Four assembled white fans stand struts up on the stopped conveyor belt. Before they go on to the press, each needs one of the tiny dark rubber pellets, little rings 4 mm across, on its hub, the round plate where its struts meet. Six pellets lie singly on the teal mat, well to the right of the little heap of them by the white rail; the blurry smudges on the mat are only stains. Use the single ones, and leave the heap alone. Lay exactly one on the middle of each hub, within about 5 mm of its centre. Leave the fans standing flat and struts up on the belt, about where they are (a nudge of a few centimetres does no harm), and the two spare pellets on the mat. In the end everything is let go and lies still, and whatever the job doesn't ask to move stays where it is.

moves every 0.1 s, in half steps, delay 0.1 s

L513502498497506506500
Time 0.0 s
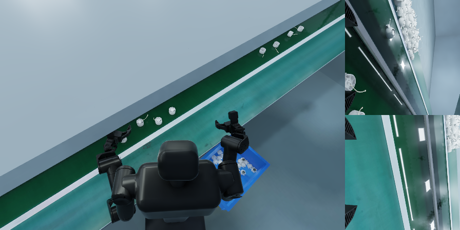C559 R588793422478557579595495530094e579791307 L423793417522525594597500478095e438791280

L525502498494510509500
L543504498491518517492e430482492
L556506496488526522492e414474495
L560510492485528526484
L562508493488526524487
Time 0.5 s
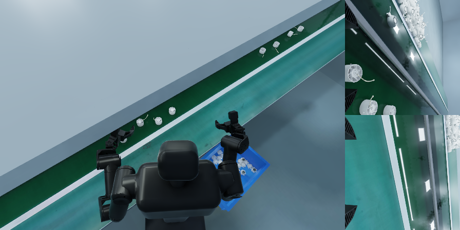C559 R588793422478557579595495530094e579791307 L431795416531535588593510464089e426788280

L564504495488528522482
L562506497488528522487
L559506498488526524482
L562508497488526524487
L562506495488528524482
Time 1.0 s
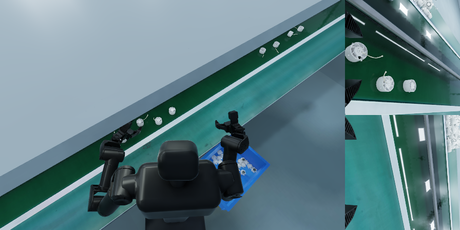C559 R588793422478557579595495530094e579791307 L446798415540553574578522442065e412782289

L560506494488528524487
L559506498490528525482
L559508498490528525487
L558510496488526524482
L556510496488526524487
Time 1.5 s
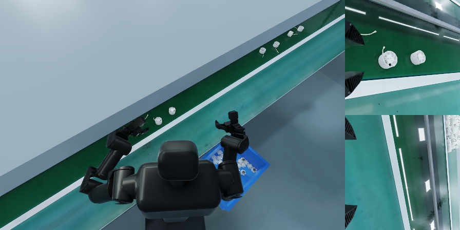C559 R588793422478557579595495530094e579791307 L461801413543570557556529422041e402774307

L557510498488526524482
L555512500488526524487
L555512500488528524485
L553514499488526524491
L555514500490526525494
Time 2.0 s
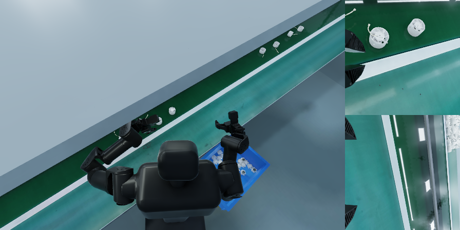C559 R588793422478557579595495530094e579791307 L474805411539583539532528409021e401766327

L555516498490526525500
L553516499488526524500
L553518499488526524500
L551518501490526525500
L549520499488526524500
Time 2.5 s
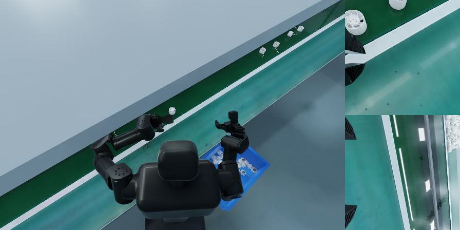C559 R588793422478557579595495530094e579791307 L489810410525595519502519402015e413756348

L549522501488526524500
L544524502490524525500
L526516503495516515500
L520514502496512513500
L518518499494512513500
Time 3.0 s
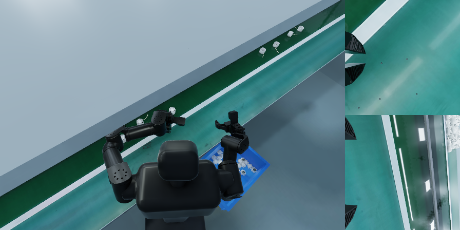C559 R588793422478557579595495530094e579791307 L499815409512599508481510402015e426749359

L525516498494514511500
L514516502494510509500
L512514500497508508500
L508512499497506508500
L506510499497504506500
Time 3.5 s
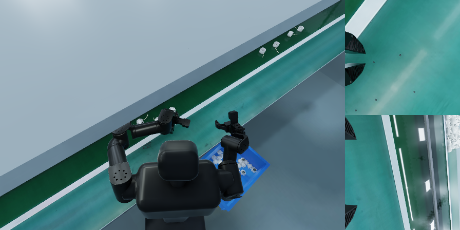C559 R588793422478557579595495530094e579791307 L504819408503600502471502404015e434747363

L506510501
L504512499
L504514499
L504510499
L502506498
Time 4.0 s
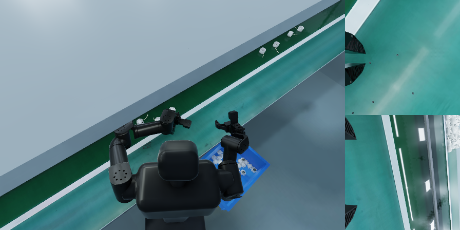C559 R588793422478557579595495530094e579791307 L504822409501600501470501405015e437748363

hold
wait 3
L503504494
L506508491
L505508493
L503508492
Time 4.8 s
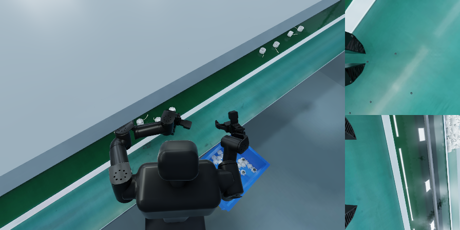C559 R588793422478557579595495530094e579791307 L505823408501600501470501405015e438749363

L503508492
L503508492
L503508492
L503510492
L503508492
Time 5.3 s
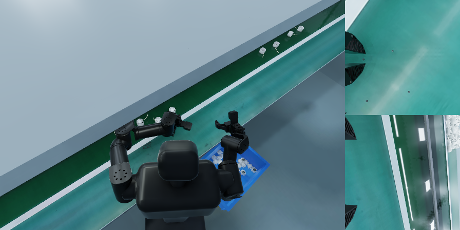C559 R588793422478557579595495530094e579791307 L506825406501600501470501405015e438750362

L503508496
L502510498
L502510498
L500508498
L500506498
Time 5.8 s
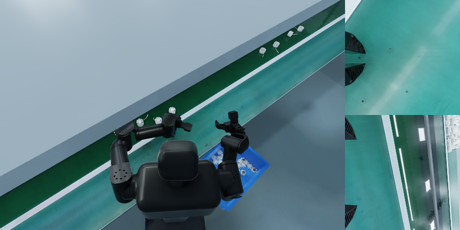C559 R588793422478557579595495530094e579791307 L506827406501600501470501405015e438751362

L500506500
L500506500
L500506500
L500506498
L500506498
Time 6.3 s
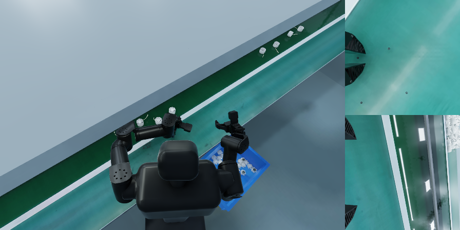C559 R588793422478557579595495530094e579791307 L506828406501600501470501405015e439752362

L500500500
hold
L500498500
L500496500
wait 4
L500502500
L500506500
L500510500
L500512498500500500485
L501514496500500500485
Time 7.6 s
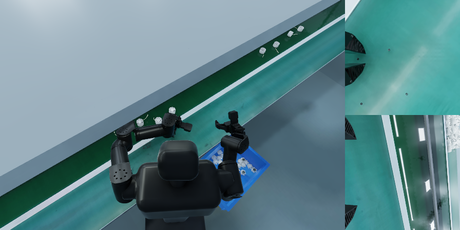C559 R588793422478557579595495530094e579791307 L506828406501600501470501405013e439752362

L499514496500500500490
L495512493
L495512493
L495508491
L495506491
L495504493
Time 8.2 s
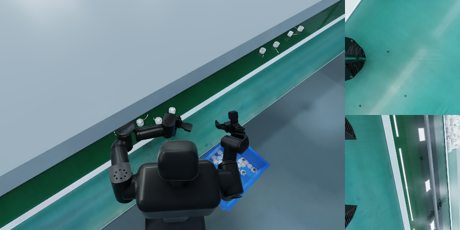C559 R588793422478557579595495530094e579791307 L507828407502600502469503405002e439752362

L500500500500500500498
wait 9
L500478502
L499456508
L497432542511500496498
L495420572519500493498
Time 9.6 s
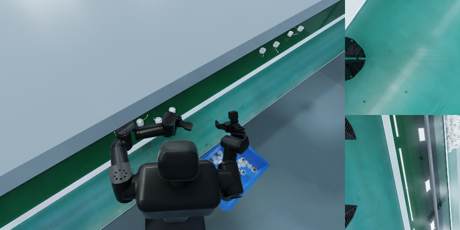C559 R588793422478557579595495530094e579791307 L507823408502600503469503405002e438750363

L493440582519500493498
L494464578517500495498
L491478574515498497498
L496484546509498497498
L498490546509500495498
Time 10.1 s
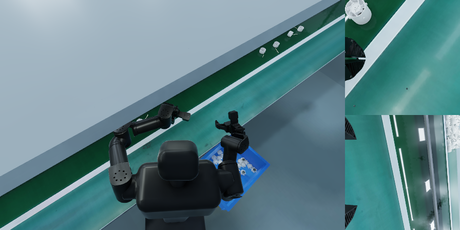C559 R588793422478557579595495530094e579791307 L505813426506598517470518406002e437745364

L499494563513502496498
L493496574513498496498
L498496544507500497498
L498500546509500497498
L500504559511500496498
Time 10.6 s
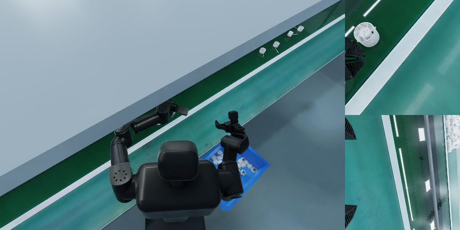C559 R588793422478557579595495530094e579791307 L504812440509596526470527409002e439745365

L496504556509498495498
L494506544509498497498
L498508536507500497498
L499508530505500497498
L500504524505500497498
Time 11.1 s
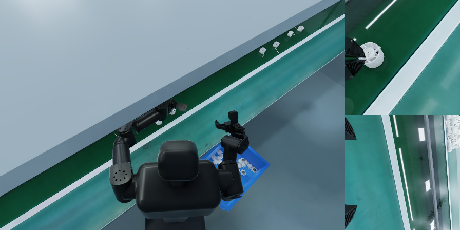C559 R588793422478557579595495530094e579791307 L503813452511593534471535411002e443745365

L503504519
L501506514
L501504514
L501502514
L502500511502500498498
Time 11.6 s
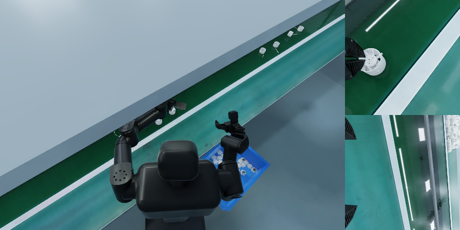C559 R588793422478557579595495530094e579791307 L503815456512593535471537412002e446745366

L502500511
L500502510
L501500506
L504498503
L504496501
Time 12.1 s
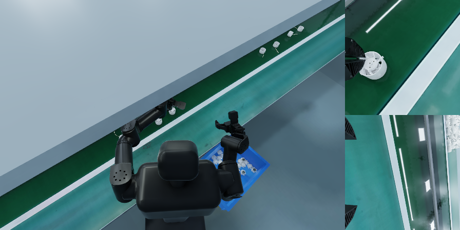C559 R588793422478557579595495530094e579791307 L502816458512593536471538412002e448745366

L504496501
L504496501e499490504
L504496501
L498494502
L500498502
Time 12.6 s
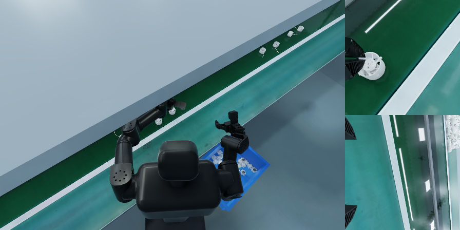C559 R588793422478557579595495530094e579791307 L503816458513593536471538412002e448744366

L498498502
hold
hold
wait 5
L505504497
L507510495
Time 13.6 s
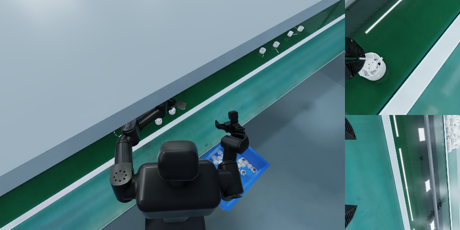C559 R588793422478557579595495530094e579791307 L503815459513592536471538412002e448744366

L509514494
L512516492
L511514494
L509516494
L507514495
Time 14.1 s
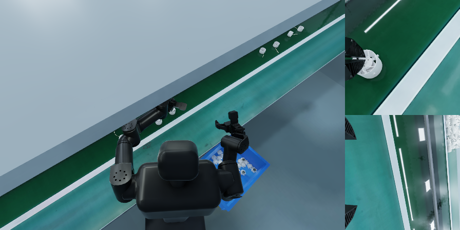C559 R588793422478557579595495530094e579791307 L504818457513592536471538412002e449745366

L505514497
L504512499
L505512497
L505508497
L504504499
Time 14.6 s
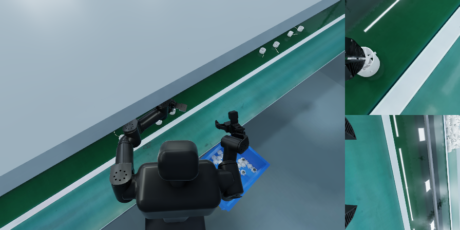C559 R588793422478557579595495530094e579791307 L505820457513592536472538412002e450746365

L504502499
L504502499
L504502499
L504502499
L504502499
L504502499
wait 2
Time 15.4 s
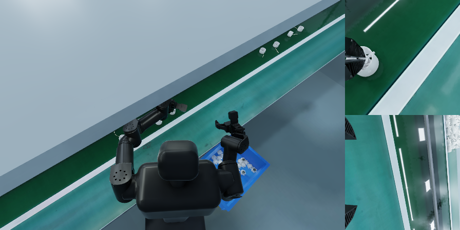C559 R588793422478557579595495530094e579791307 L505821457513592536471538412002e450746365

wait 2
L500498500500500500514
L500498500500500500508
L503484494500500500511
L504470489500500500506
L508462469495500503500
L513464448489502504500
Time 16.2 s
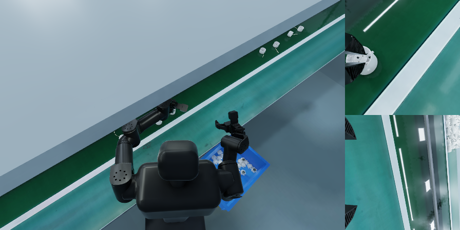C559 R588793422478557579595495530094e579791307 L506818454512593535471537412013e449745366

L521466439487506504500
L511478461493504503500
L511488459493502505500
L512496441487502506500
L522494433487504506500
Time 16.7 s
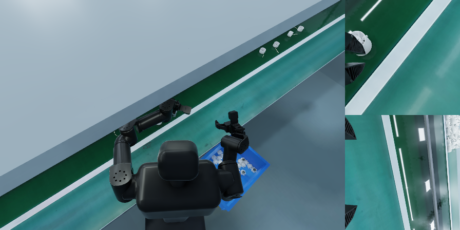C559 R588793422478557579595495530094e579791307 L510813441509596525468527409014e445743366

L514496456491504503500
L514502456491504503500
L512508441487502506500
L519512430485504505500
L517508452491504503500
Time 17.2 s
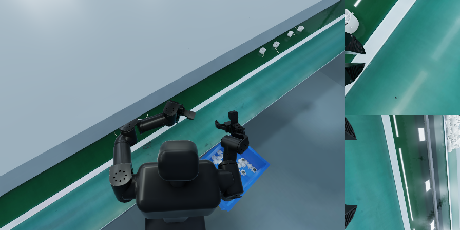C559 R588793422478557579595495530094e579791307 L514813426506599514464515408014e446743366

L514514454491504505500
L516522442487504506500
L520524443487504504500
L514524456489502502500
L508524465491502503500
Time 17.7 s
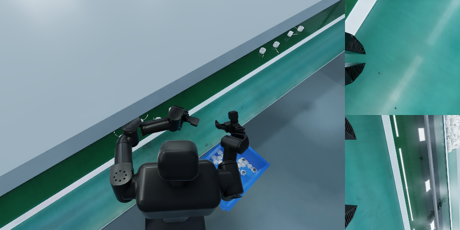C559 R588793422478557579595495530094e579791307 L518818414502600505461506408014e448745366

L508522469493502503500
L506516477493502503500
L505514483
L502512488
L502514488
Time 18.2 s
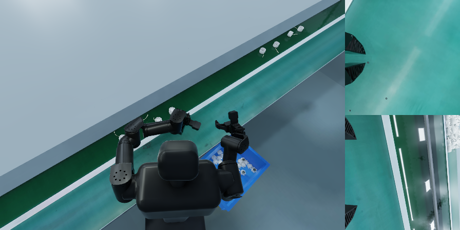C559 R588793422478557579595495530094e579791307 L520822408501600500460500408014e450747365

L504512489
L502510490
L501508492
L501510494
L501506496
